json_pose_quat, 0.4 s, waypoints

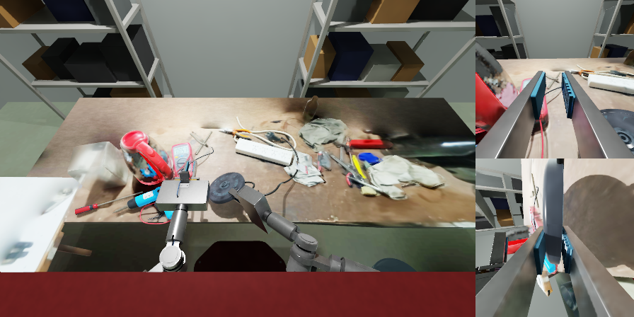R 328 21 82, 62 61 -50, -35 -35 -87, 16. L 406 169 155, 98 0 -20, 0 -100 -2, 20. Base. Head 0 57. Camera 61 0 736, 54 1 -84, 0 -100 -1
{"right": {"position": [0.328, 0.021, 0.082], "rotation": [0.462, -0.800, 0.331, -0.193], "gripper": 0.016}, "left": {"position": [0.406, 0.169, 0.155], "rotation": [0.008, -0.775, 0.006, -0.632], "gripper": 0.020}, "base": [0.000, 0.000, 0.000], "head": [0.000, 1.001]}

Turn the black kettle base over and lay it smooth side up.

{"right": {"position": [0.325, 0.017, 0.066], "rotation": [0.461, -0.801, 0.329, -0.194], "gripper": 0.030}, "left": {"position": [0.447, 0.172, 0.173], "rotation": [0.009, -0.881, -0.009, -0.473], "gripper": 0.030}}
